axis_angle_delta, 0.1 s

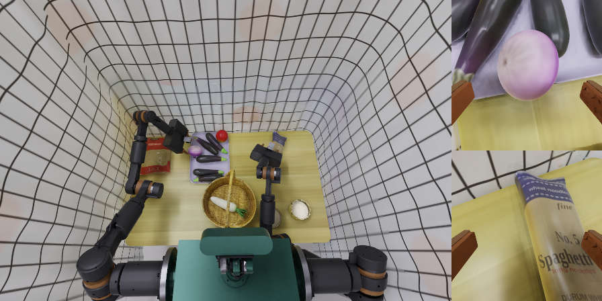R 557 -209 84, 69 -33 -65, -44 -90 -1, 72. L 573 216 95, -8 -44 -89, -99 17 1, 72. Camera 68 19 1155, 41 0 -91, -1 -100 -1

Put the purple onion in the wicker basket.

right position: 0.0 0.0 0.0
left position: 0.2 0.0 0.1; rotation: -0.78 0.16 -0.60 0.2; gripper: 7.2
